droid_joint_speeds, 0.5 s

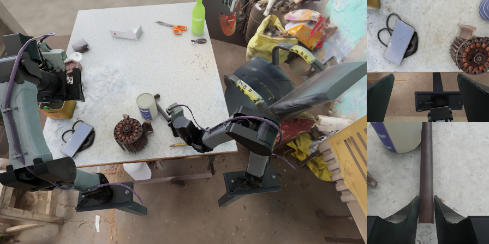R joints 57 103 37 40 25 11, 289 12 51, 80 45 -39, 49 -87 1, 20. L joints 10 84 111 -86 4 11, 275 351 322, 51 1 -86, -2 -100 -3, 87. Camera -158 -12 861, 48 -3 -87, -9 -100 -2

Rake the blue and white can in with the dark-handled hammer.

[0.01, -0.01, 0.01, -0.04, 0.01, 0.01, 1.00, 0.00, 0.00, 0.00, 0.00, 0.00, 0.00, 0.00]
